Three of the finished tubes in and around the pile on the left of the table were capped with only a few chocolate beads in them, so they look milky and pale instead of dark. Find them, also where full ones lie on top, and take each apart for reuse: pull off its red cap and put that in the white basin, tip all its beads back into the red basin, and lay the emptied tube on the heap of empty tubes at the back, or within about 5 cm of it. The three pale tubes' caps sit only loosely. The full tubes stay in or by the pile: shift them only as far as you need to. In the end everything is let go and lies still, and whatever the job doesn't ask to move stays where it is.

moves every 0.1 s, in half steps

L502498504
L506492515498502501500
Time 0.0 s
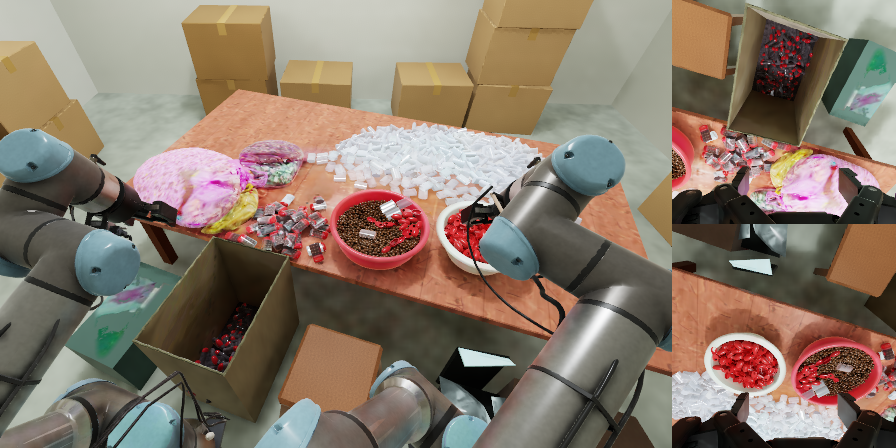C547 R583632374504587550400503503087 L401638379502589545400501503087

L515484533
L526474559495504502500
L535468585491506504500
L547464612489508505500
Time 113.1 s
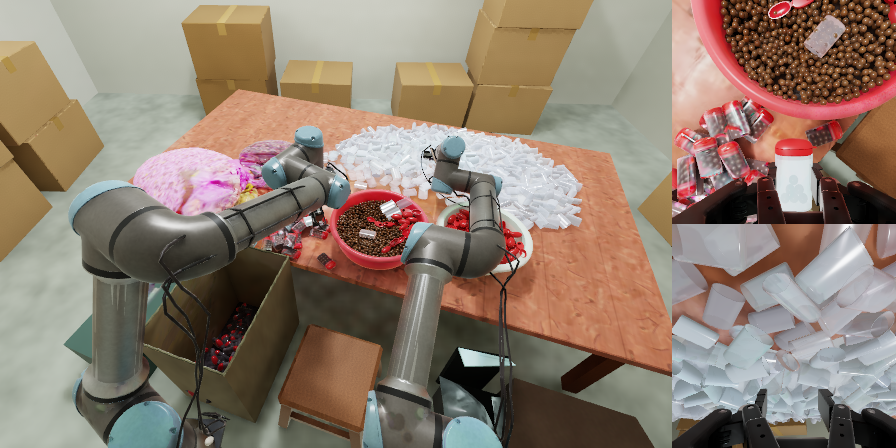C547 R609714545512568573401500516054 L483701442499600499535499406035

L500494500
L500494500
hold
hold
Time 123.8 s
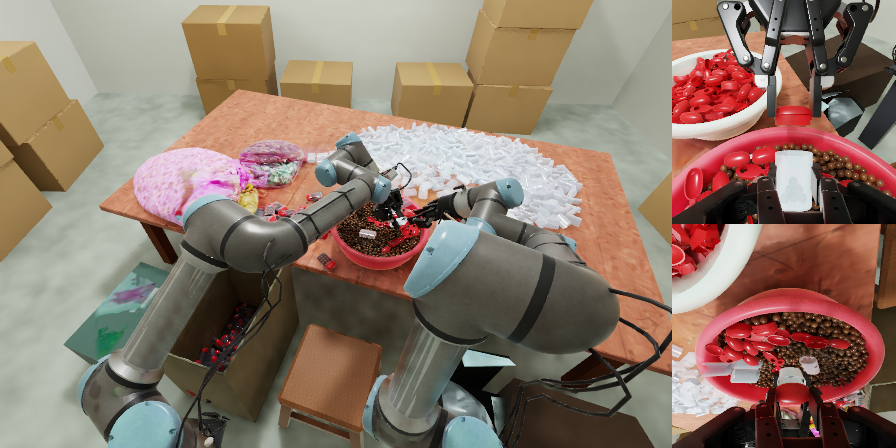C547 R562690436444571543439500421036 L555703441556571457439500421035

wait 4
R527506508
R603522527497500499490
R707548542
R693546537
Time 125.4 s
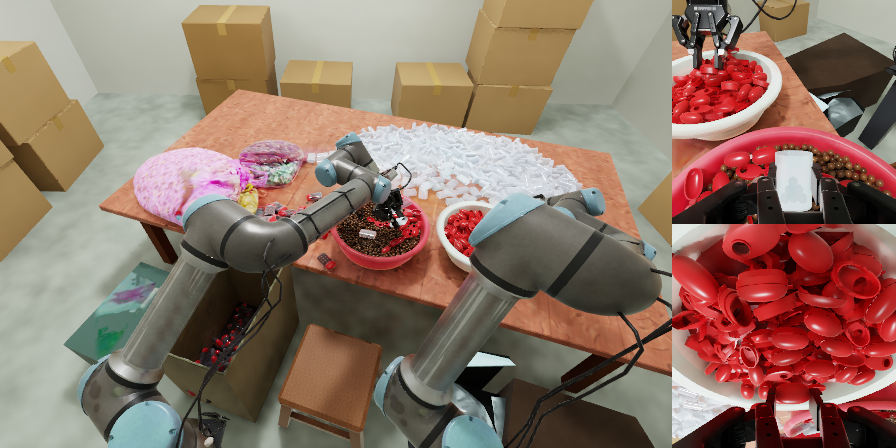C547 R623704441445572542439500421036 L555703441556571457439500421035

R552520490
R526512495
R514508496
R505506498
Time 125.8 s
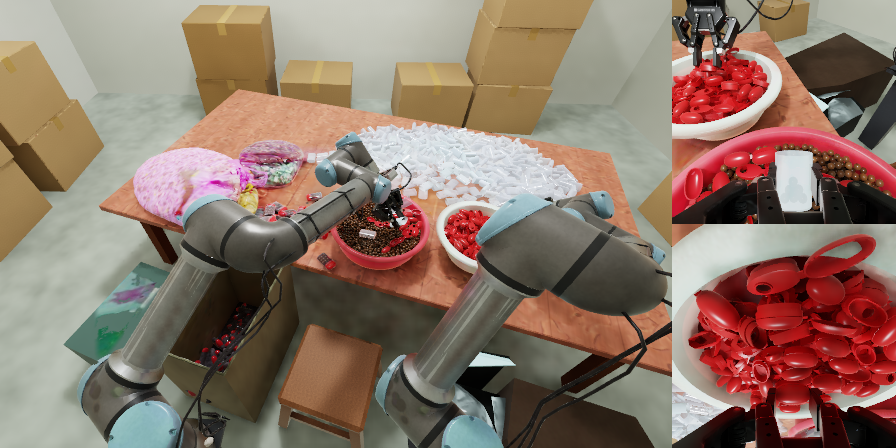C547 R628706440445572542439500421036 L555703441556571457439500421035

R504504498
hold
hold
hold
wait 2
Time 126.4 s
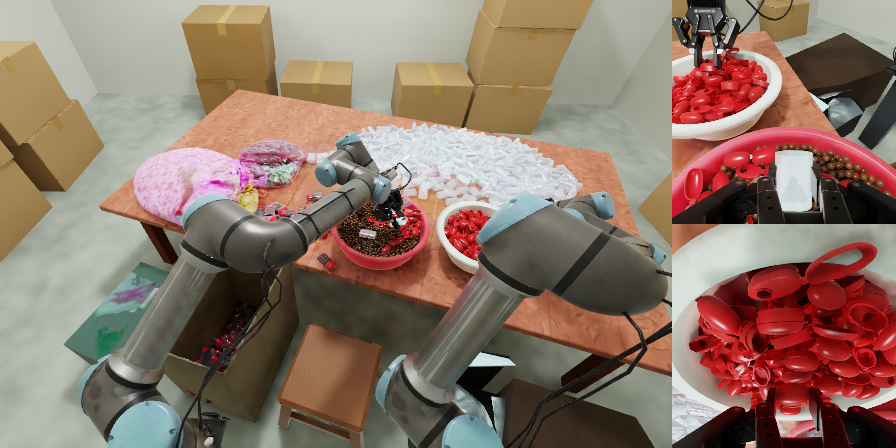C547 R628706440444572542439500421036 L555703441556571457439500421035

R498500501501500502519 L500510500490488507490
R498502501501500502518 L500522500482476514490
R498502501501500502518 L500532500472466521490
R497502499500500500518 L499542498467458525490
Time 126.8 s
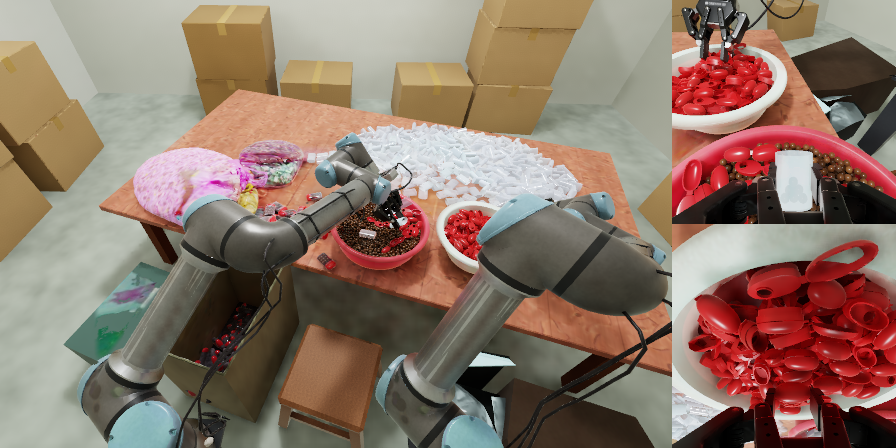C547 R628706440444571542439500421046 L555704441556571457445493417035

R499502498500500500516 L499546498464456527490
L499550498464456527490
L499542498470466522490
L499532498463454530490
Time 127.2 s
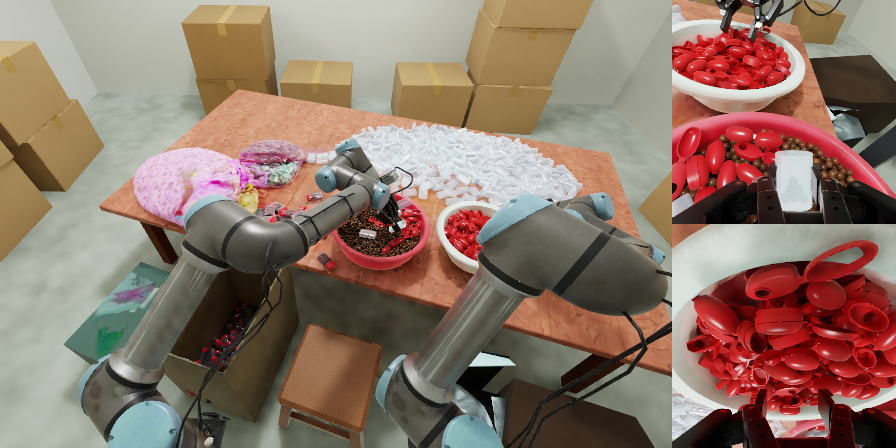C547 R628707440444571542439499421054 L555708441556571457462476411035

L499522498454444535490
R500498500 L500516500440424546490
R500496500 L500512500428410556490
R500494500 L500510500420400561490
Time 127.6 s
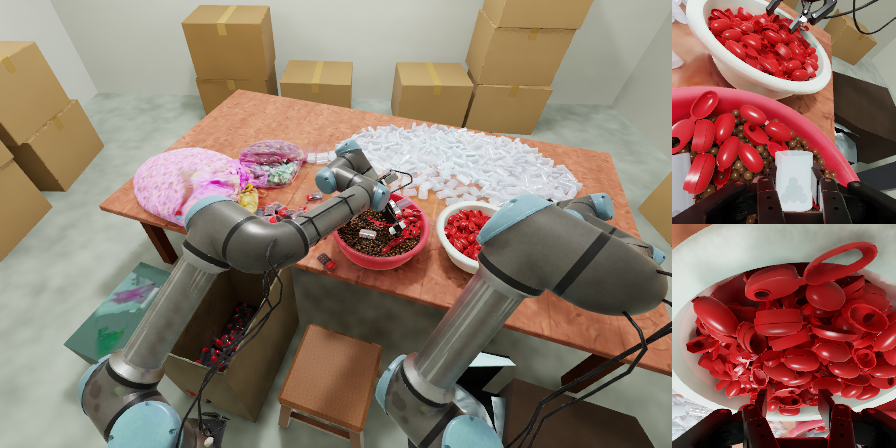C547 R628707440444571542439499421054 L555709441556571457495451413035

R500494500 L499510498413394567490
R500494500 L499510498412390567490
R502496499 L499508498410388568490
R503496501 L499508498410388568490
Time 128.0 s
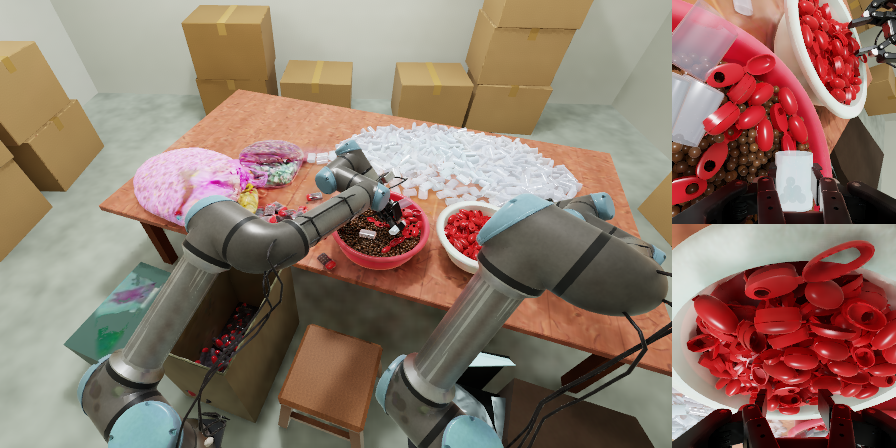C547 R628706440444571542439499421054 L555710441556571457545430445035

R503496501 L499508498410388568490
R503496501 L499506498410388568490
L499506498410388568490
R500496500 L501506497411388570490
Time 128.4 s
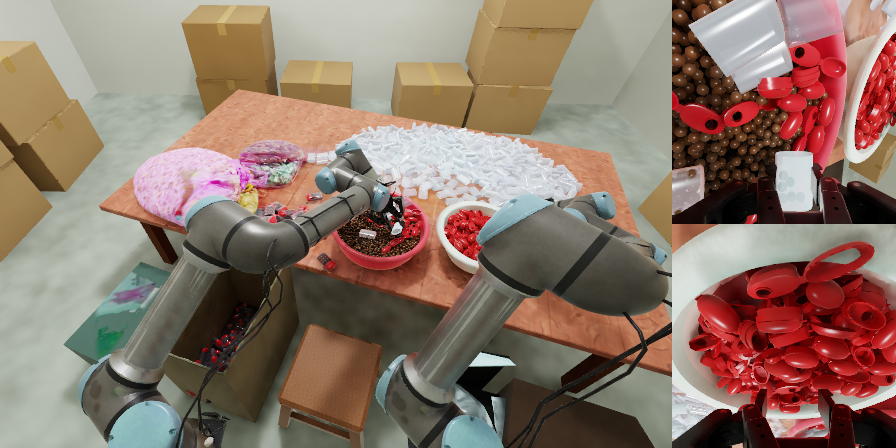C547 R628706440444571542439499421054 L555710441556571457578438501035

L501506497411388570490
R500498500 L501506497411388570490
R500498500 L502506499410388568490
R502498499 L501508497423406558490
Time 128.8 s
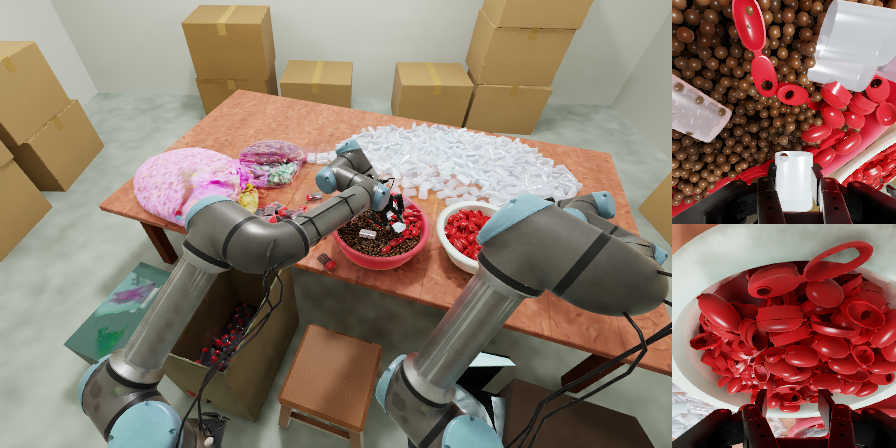C547 R628705440444571542439500421054 L555709441556571457578472556035

L501508497436422548490
R502498499 L501506497457448532490
R502498499 L499504498474468520490
R503488497 L500496500485484511490
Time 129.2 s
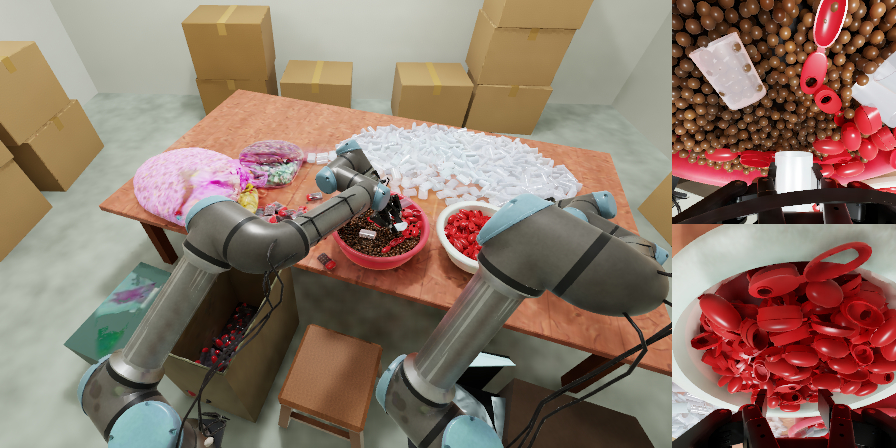C547 R628705440444571542439499421054 L555710441556571457563497578035

R507480495 L500488500493492505490
R508474492497498497500 L500478500
R509468492493498494500 L500472500
R511466491484496489500 L499462498
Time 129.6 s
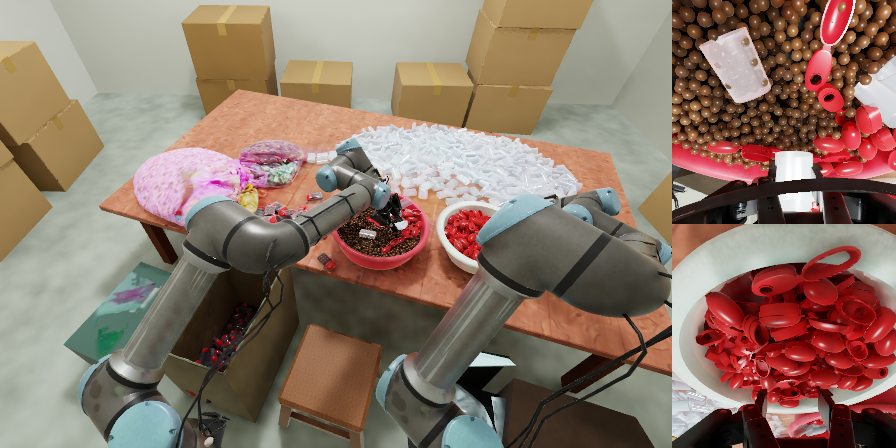C547 R629702439445572541439499420054 L555708441556571457561500579035

R510466489478494486500 L500456500
R508474492481494487500 L499466498
R504482494485496491500 L500476500
R503490497491498495500 L500486500
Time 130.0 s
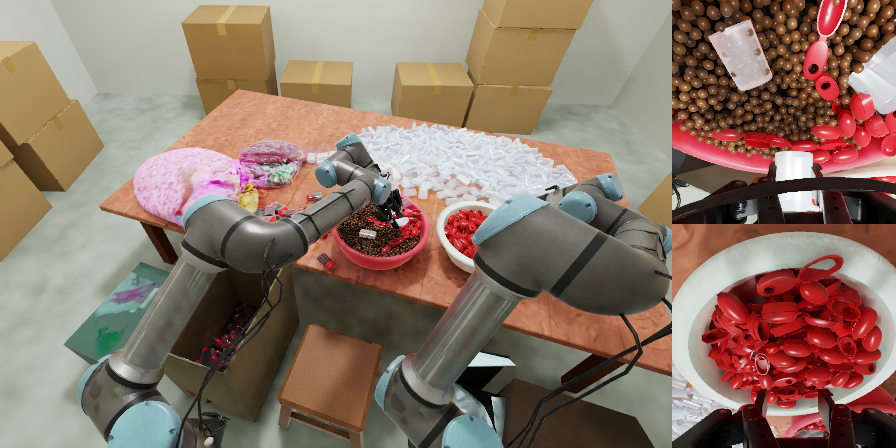C547 R631699438448578534441496419054 L555703441556571457561500579035

R502496499 L500492500
hold
hold
hold
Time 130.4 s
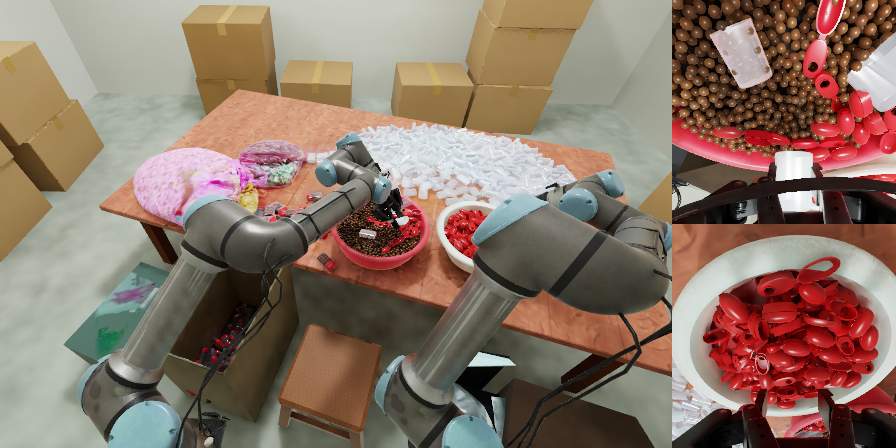C547 R631698438448579533441495419054 L555703441556571457561500579035

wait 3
R482502504499498498500
R437500510493498494500
R371496520486496489500
R298490523480496480500
R238484519477498473500
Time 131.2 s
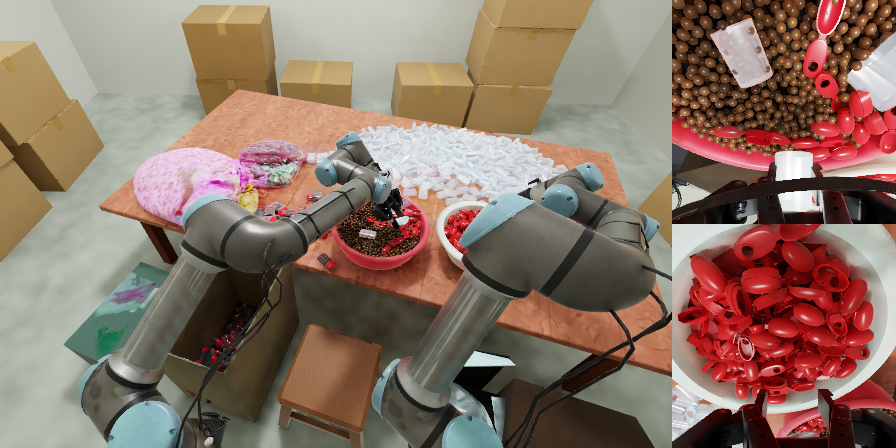C547 R617698440451583528442493419054 L555703441556571457561500579035

R283486513482498475500
R260484501485500472500
R252480489489502470500
R304484486492504477500
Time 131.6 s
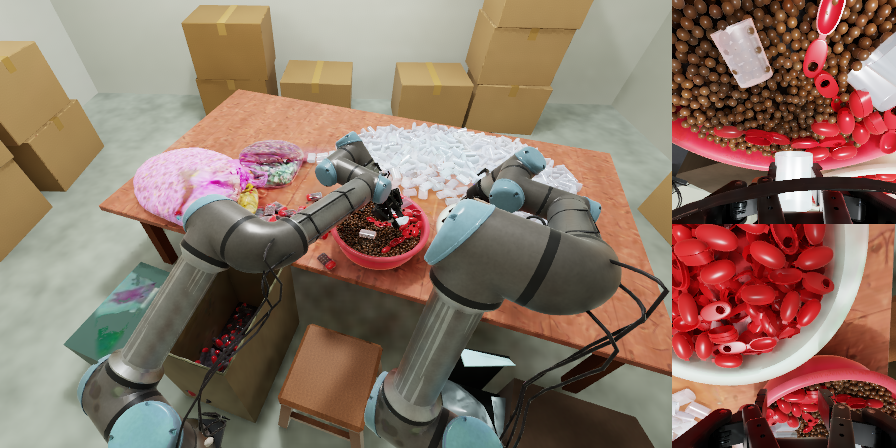C547 R588697441461590522442494419054 L555703441556571457561500579035

R300480477496504476500
R320480472497506479500
R350482472499506483500
R394486479501504487500
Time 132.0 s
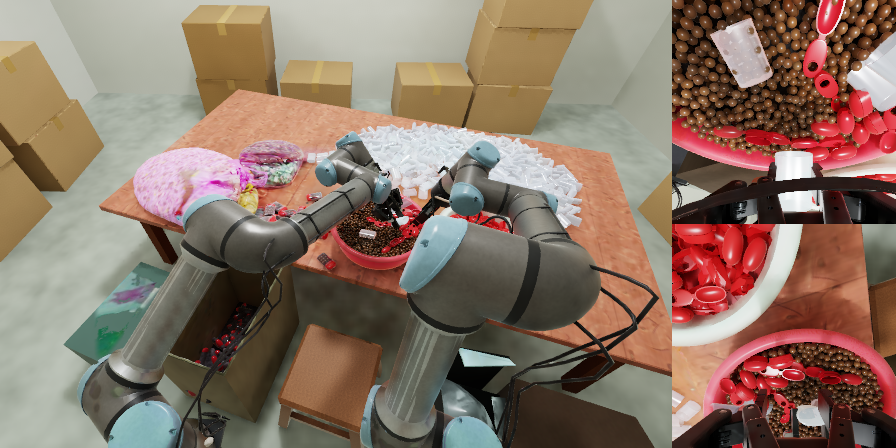C547 R566695438469593521440498420054 L555703441556571457561500579035

R436490484501502493500
R467494490
R484496494
R492496497
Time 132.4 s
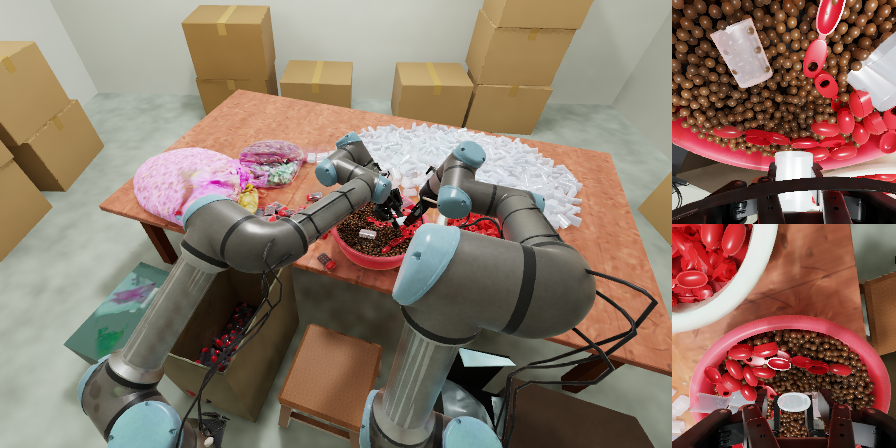C547 R560694437472594521439499421054 L555703441556571457561500579035

R497496499
hold
hold
hold
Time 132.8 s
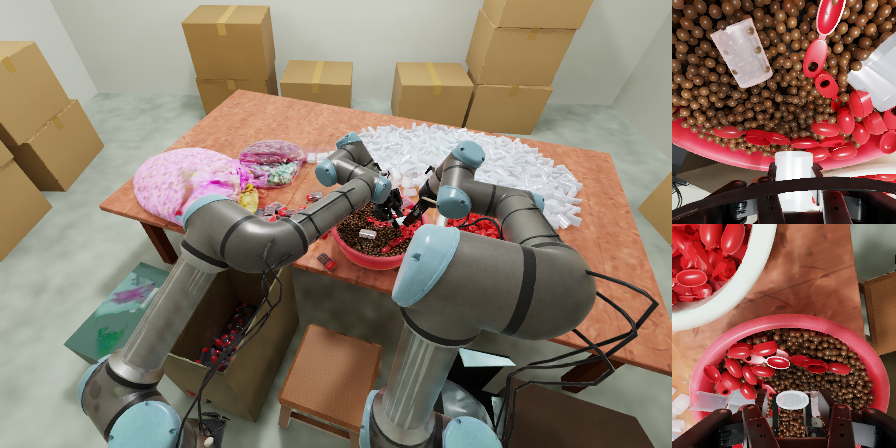C547 R560694437472594521439500421054 L555703441556571457561500579035

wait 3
R495508504
R490514507
R485520511
R481524513
R481526513
R481526513
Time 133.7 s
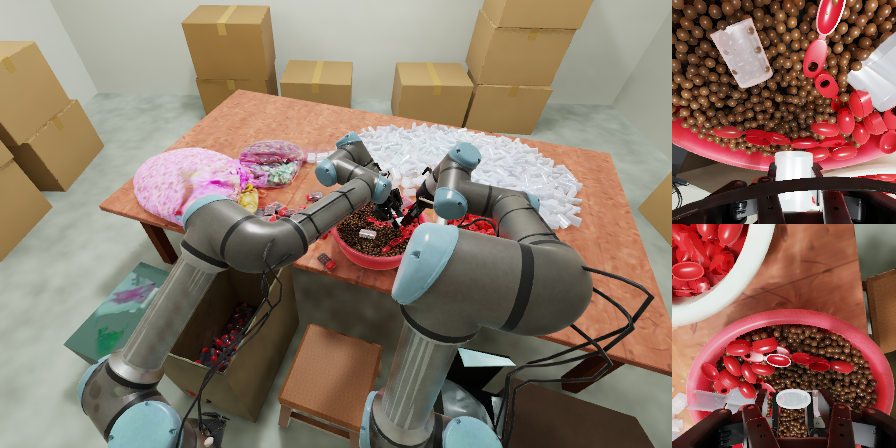C547 R558696438472594522439500421054 L555703441556571457561500579035

R483522512
R487520510
R490514507499500498461
R492512506499500498461
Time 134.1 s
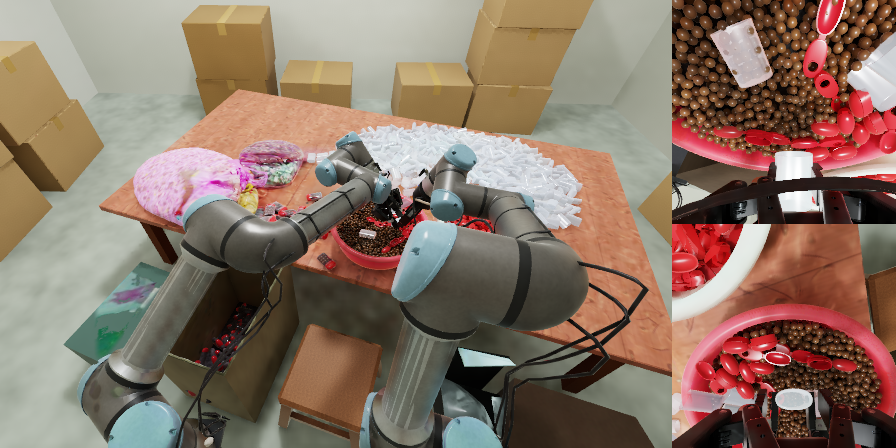C547 R557698440472594521439500421054 L555703441556571457561500579035

R495508504500500500461
R497506503
R499504503500500500473
R499504503500500500480
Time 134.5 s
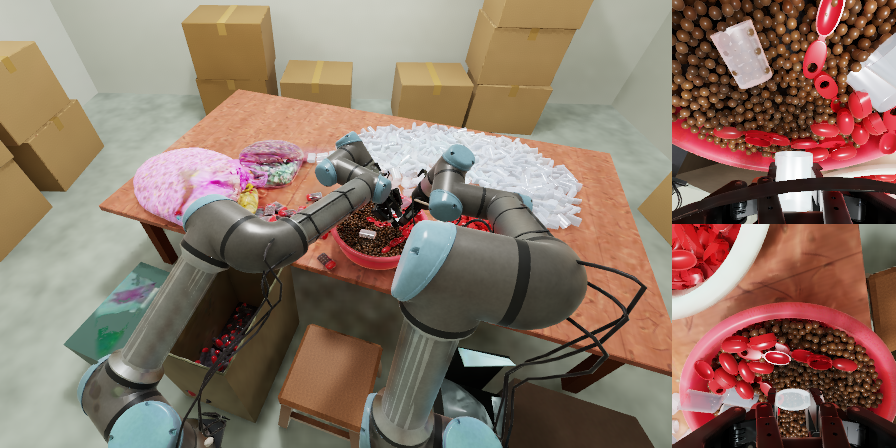C547 R556698440472594521439500421035 L554703441556571457561500579035

R499502503500500500480
R501502502500500500481
R500502500 L501500497498500501520
L501498497498500501520
L501498497498500501521
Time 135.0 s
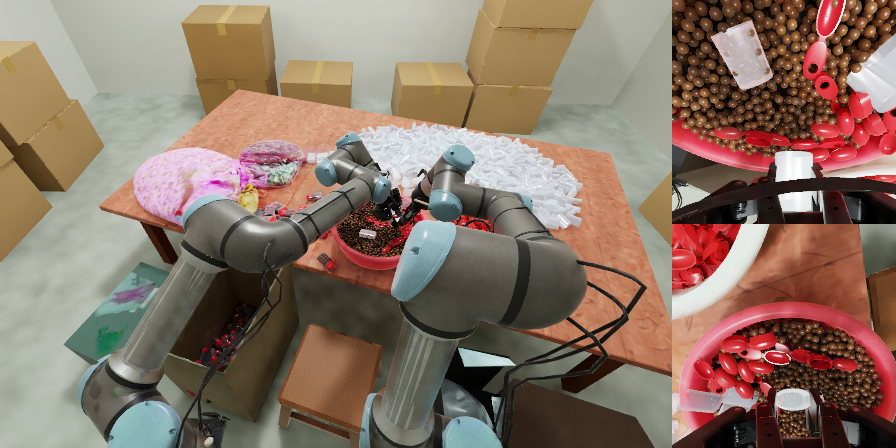C547 R556698440472594521439500420035 L554703441556571457561500579039

L502498499498500501520
L499498503500500500540
R502500499 L497496503500500500533
R503500497 L492492508500500500533
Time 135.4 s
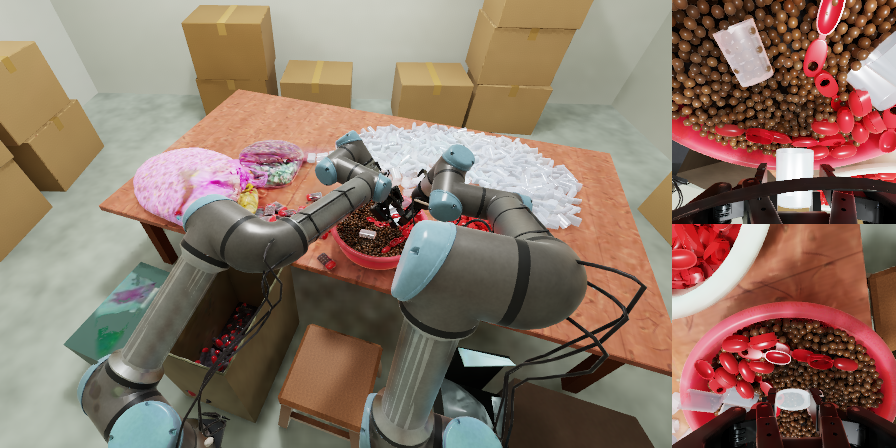C547 R556698440472594522439500421035 L554702441556571457561500579063

R503498497 L487486510500500500532
R503498497 L483486512500500500517
R509488492 L480480515
R515480489 L479476516
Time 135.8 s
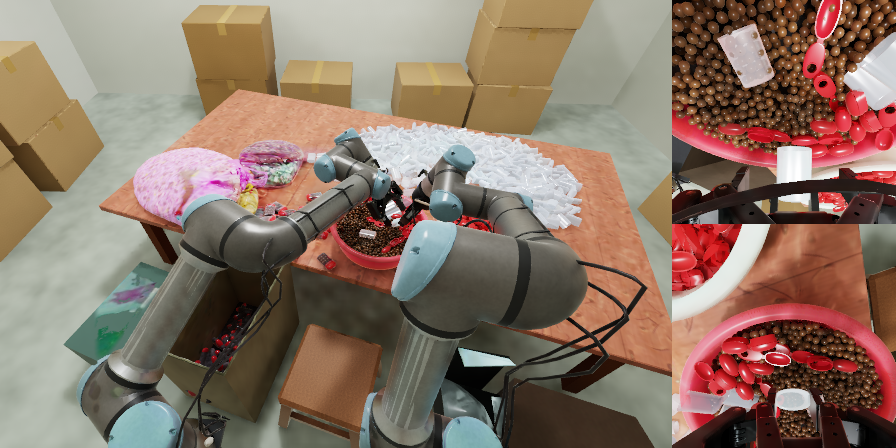C547 R557698439472594521439500421035 L553700442556571457561501579088

R517468488 L480468515
R517462488 L482464514
R511454491 L487460510
R507450495 L491458508
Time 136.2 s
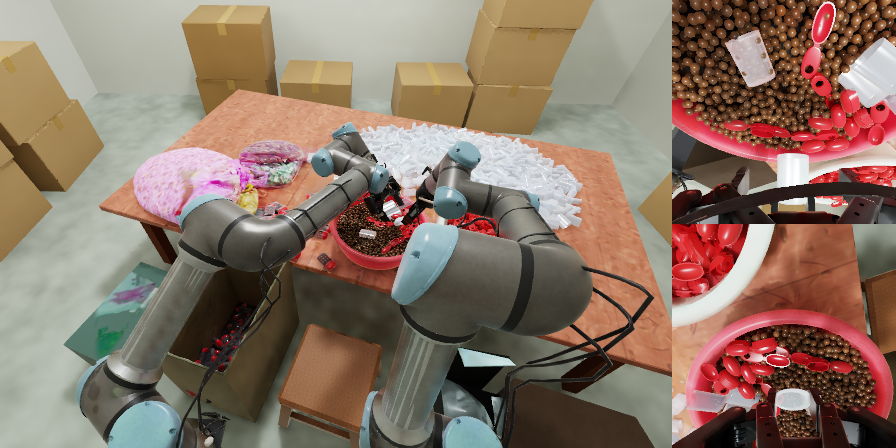C547 R559695438472594521439500421035 L551696443556571457561501579088

R504460498 L493466505
R502470499 L495474504
R500482500 L497482503
R500488500 L498488501
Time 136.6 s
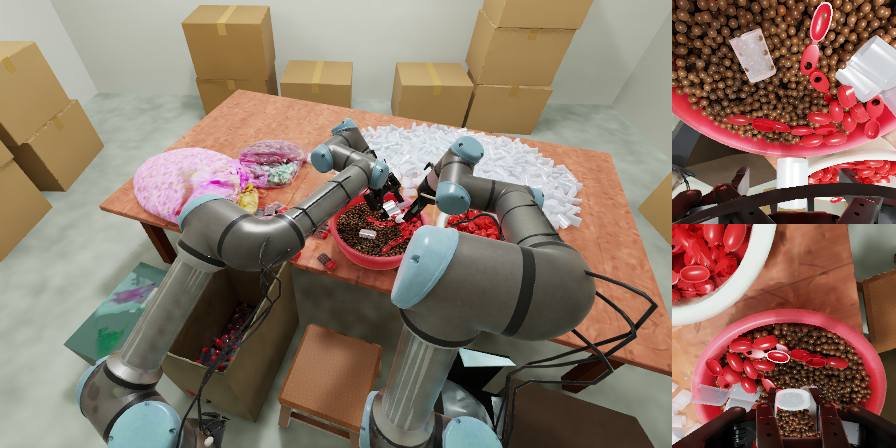C547 R559691438472594521439500421035 L551693444556571456561501579088

R500492500 L498492501
R501494502 L498494501
R501494502 L498496501
R501496502
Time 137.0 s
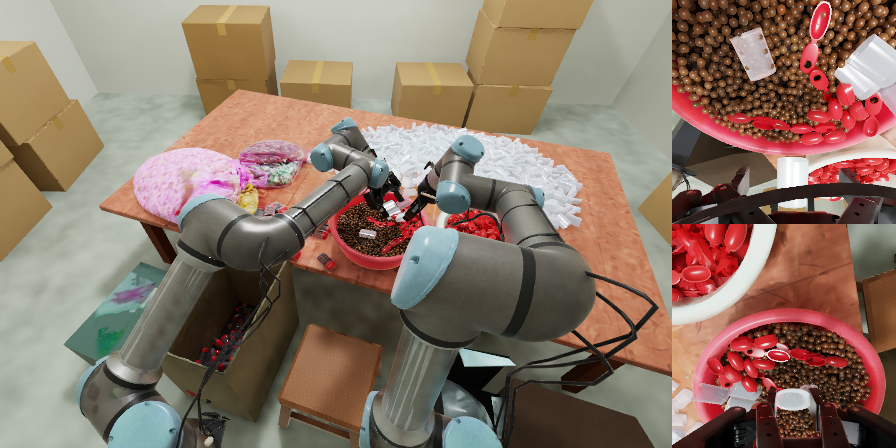C547 R559691438472594521439500421035 L551692444556571457561501579088

hold
hold
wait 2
L439474551504490498500
L297418649510466493500
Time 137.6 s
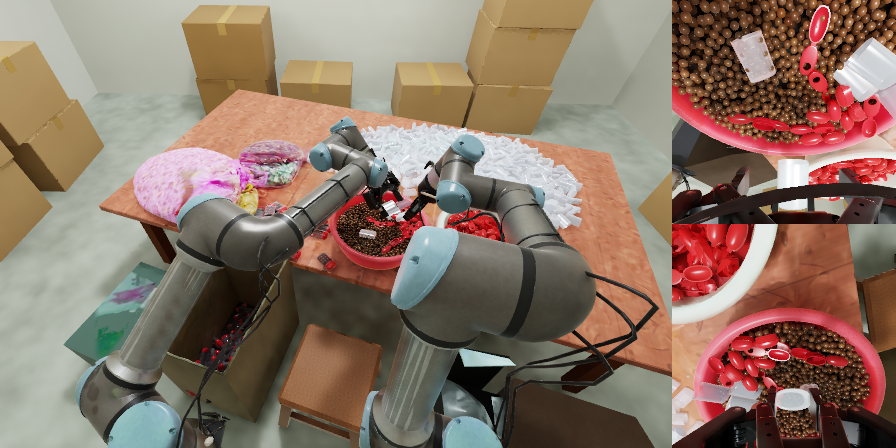C547 R559690438472594521439500421035 L548692446557571458560500580088

L300418645510466493500
L328430622508472494500
L238398655512458493500
L291420616509468496500
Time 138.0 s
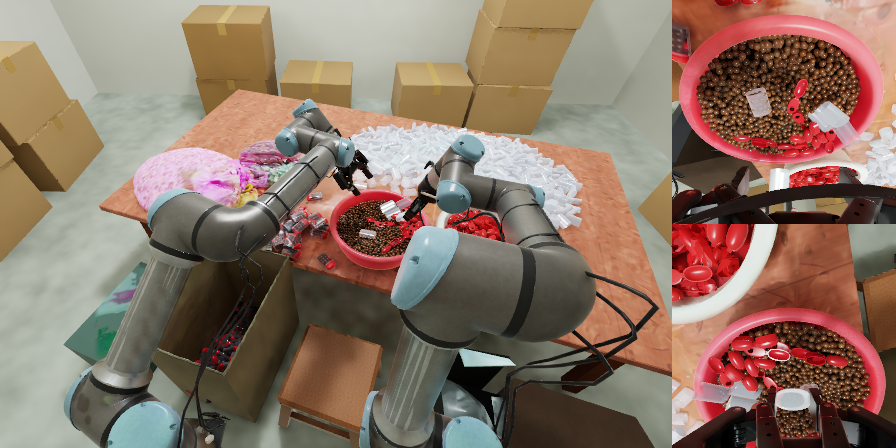C547 R559690438472594521439500421035 L523681463564571470547495588088

L331436592507474497500
L321432585507472497500
L373452558505480498500
L407464541504486498500
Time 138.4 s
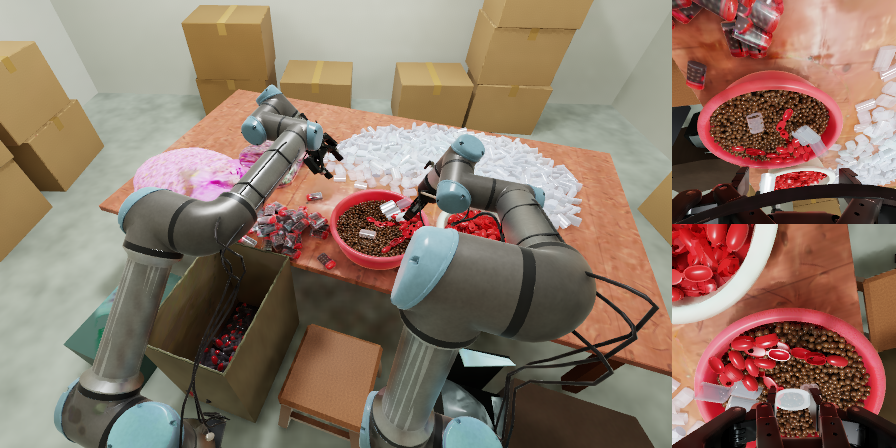C547 R559690438472594521439500421035 L502674474568571479537491592088

L444478522502492499500
L473488512
L487494506
L495496502
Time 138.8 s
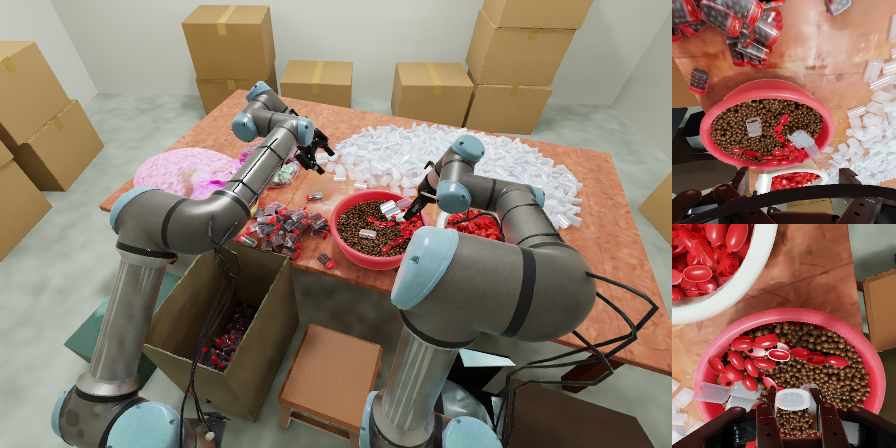C547 R559690438472594521439500421035 L497672476568571482535490593088

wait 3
L502502499
L502504499
L502504499
L502504499
L502504499
hold
hold
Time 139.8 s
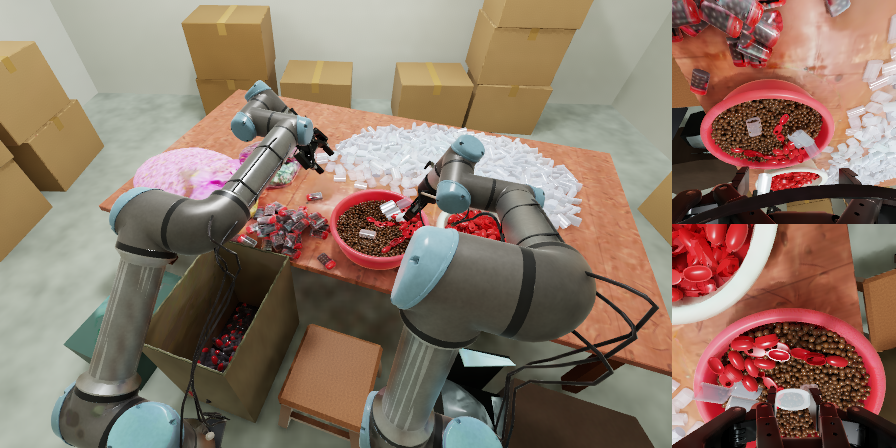C547 R559690438472594521439500421035 L497671476569570482535491593088

hold
R503498507500502500490
R513496529502506499490
R527494562504514498490
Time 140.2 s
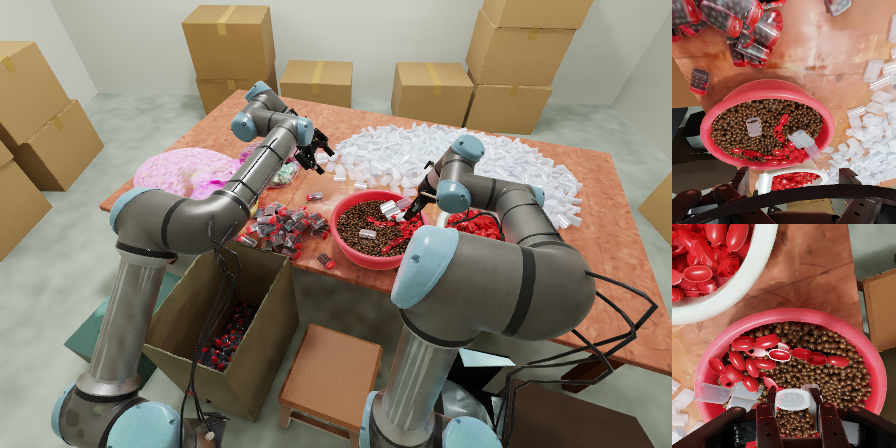C547 R559690439472594522439500421035 L497672476568570482535491593088

R544490605505522496490
R563490649509530496490
R580492687511538495490
R595496720515546495490
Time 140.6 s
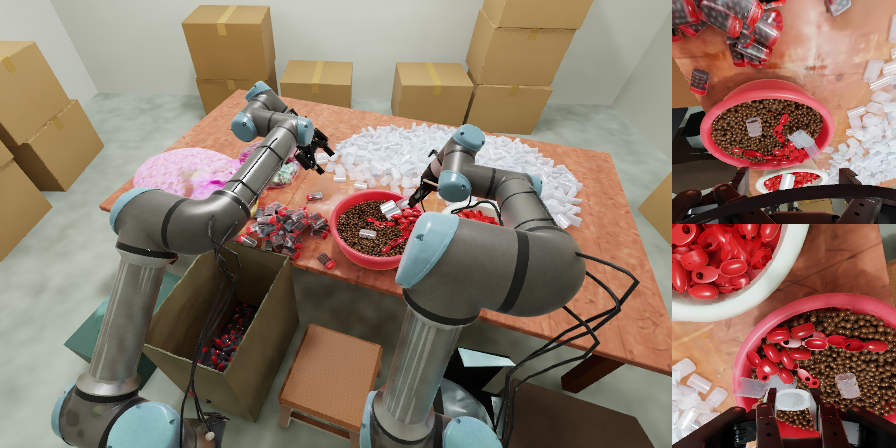C547 R566689455477593527430503429035 L497672476568570482535491593088

R606502746518552496490
R584504695516542497490
R588510706519546498490
R595520716521550502490
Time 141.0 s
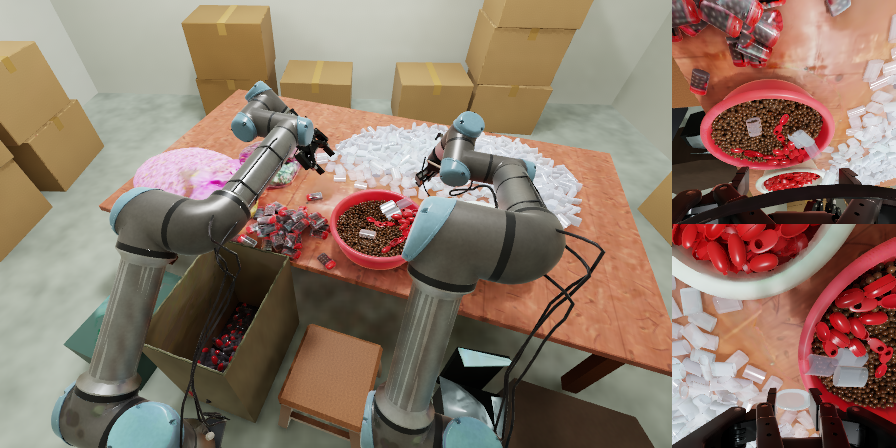C547 R578690481484591538417509444035 L497672476568570482535491593088

R605530738525556502490
R584526690521546504490
R587536691524548505490
R586546690527550508490
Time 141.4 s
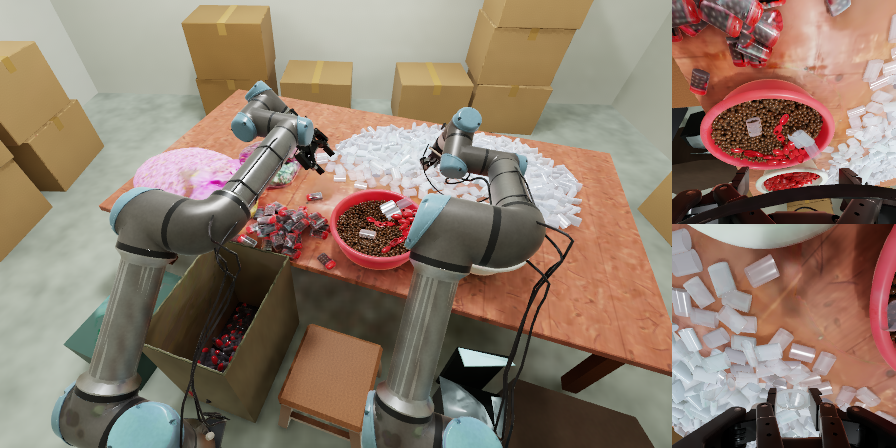C547 R589694506492587548408512464035 L497672476568570482535491593088

R591556696531556510490
R592564693534558513490
R588570680535558515490
R578572658535556515490
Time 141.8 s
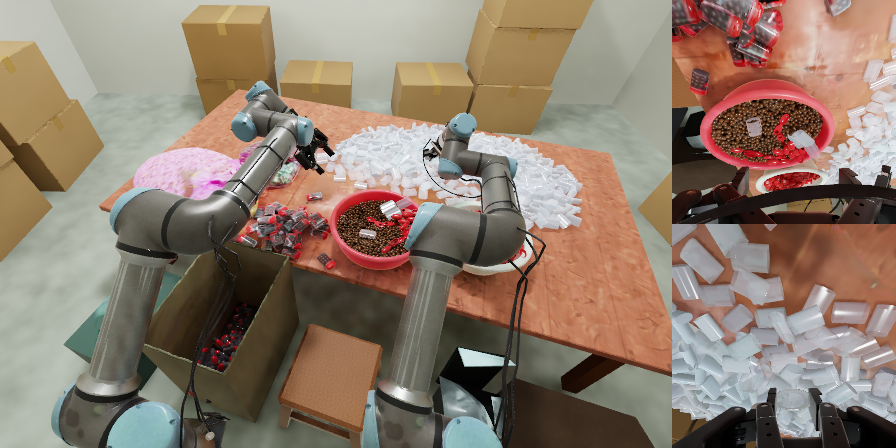C547 R600701530501580560401511488035 L497672476568570482535491593088

R567570632533552516490
R556566607531546517490
R545558583529538516490
R536548561524530514490
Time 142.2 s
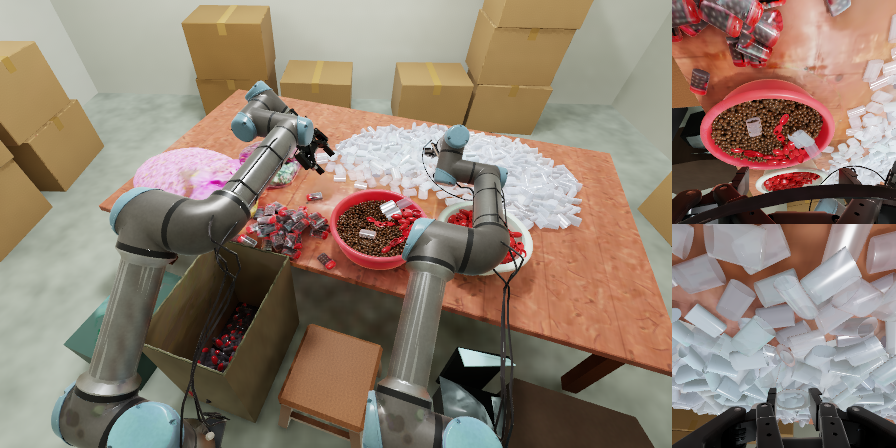C547 R608709544509572569400504509035 L497672476568571482535491593088

R525534542517522510490
R515522524511514506490
R508512514506508504490
R503506507
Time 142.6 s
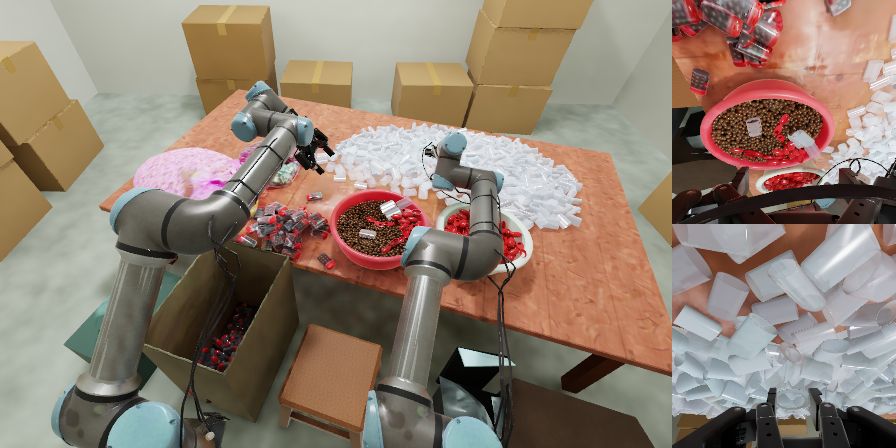C547 R610712547512568572401500516035 L497672476568571482535491593088

R502502504
hold
hold
hold
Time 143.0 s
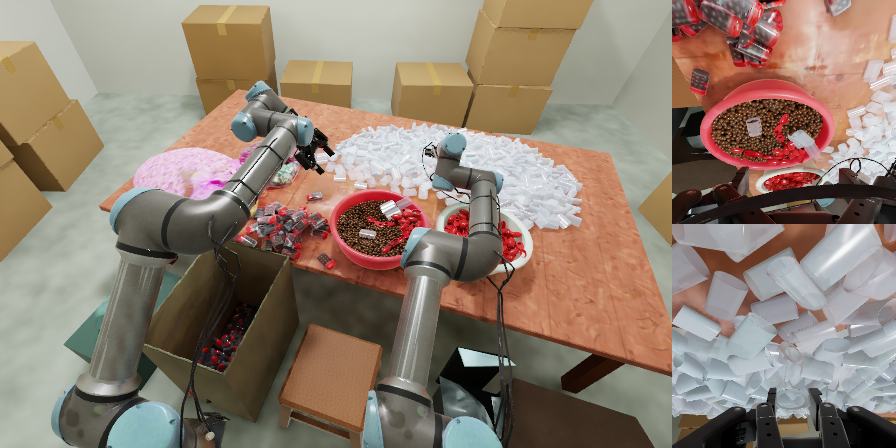C547 R610712548512568573401500517035 L497672476568571482535491593088

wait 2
R497510499
R496522500
R494532501
R494540501
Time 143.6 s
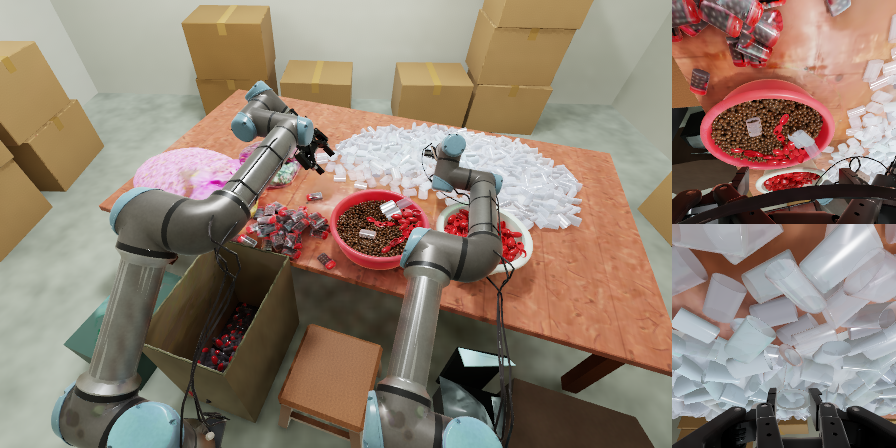C547 R610714548512568573401500517035 L497672476568571482535491593088

R494544501
R496546500
R496544500
R498542501
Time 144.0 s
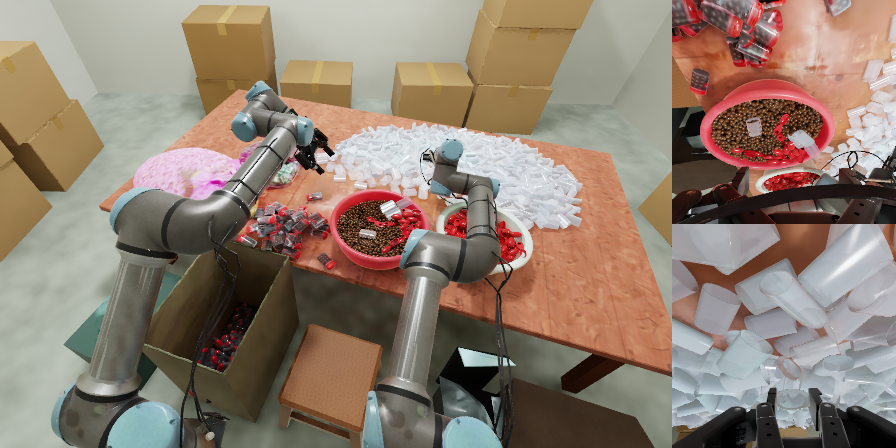C547 R609719548512568573401500517035 L497672476568571482535491593088

R498534501
R500528500
R500520500500498500514
R500512500500498500510
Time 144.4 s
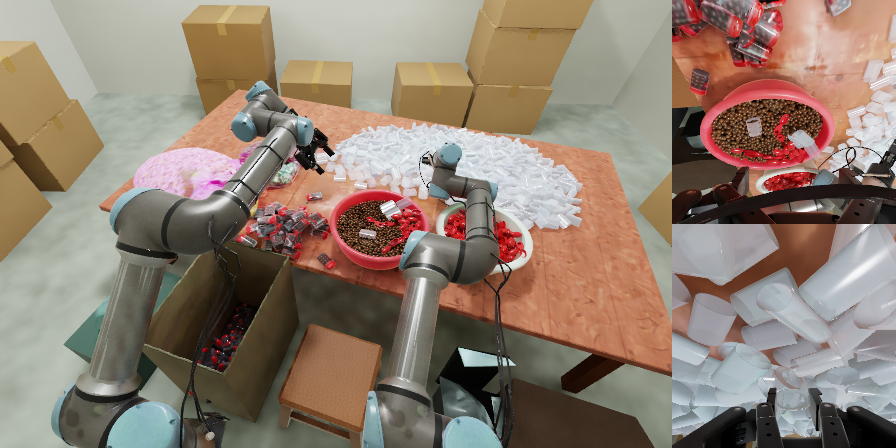C547 R609723548512568573401500517035 L497672476568571482535491593088

R500508500500498500510
R500506500500500500510
R502504499500500500507
hold
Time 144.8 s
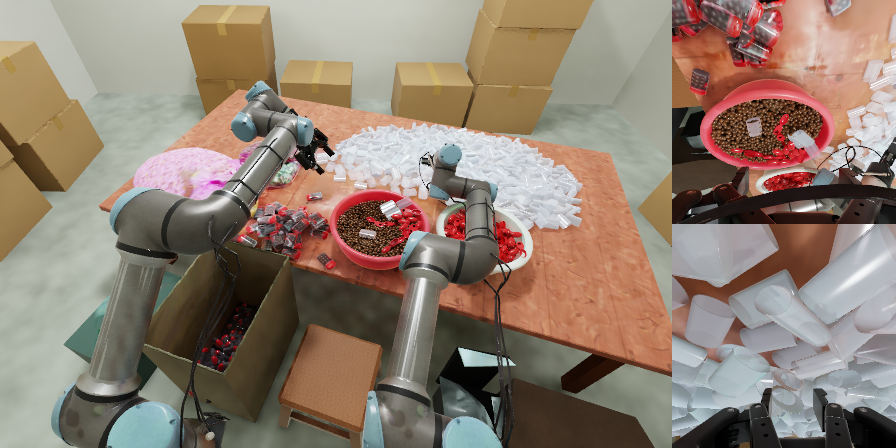C547 R609724548512568573401500516045 L497672476568571482535491593088

R502498499
R501496497
R500486496
R500476496
